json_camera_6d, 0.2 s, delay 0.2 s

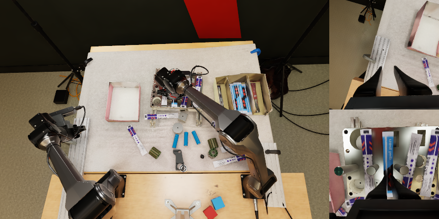R 48 -63 970, 11 13 98, 99 3 -12, 8. L -378 100 864, -1 8 100, 95 -32 4, 28. Camera 955, -8 -38 -92
{"right": {"position": [0.048, -0.063, 0.970], "rotation": [0.050, -0.991, 0.128, 0.993, 0.035, -0.116], "gripper": 0.008}, "left": {"position": [-0.378, 0.100, 0.864], "rotation": [-0.321, -0.944, 0.073, 0.947, -0.319, 0.037], "gripper": 0.028}}

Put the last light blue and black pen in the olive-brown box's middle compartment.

{"right": {"position": [0.044, -0.087, 0.914], "rotation": [0.049, -0.990, 0.133, 0.992, 0.033, -0.121], "gripper": 0.000}, "left": {"position": [-0.378, 0.100, 0.864], "rotation": [-0.321, -0.944, 0.074, 0.947, -0.320, 0.037], "gripper": 0.029}}
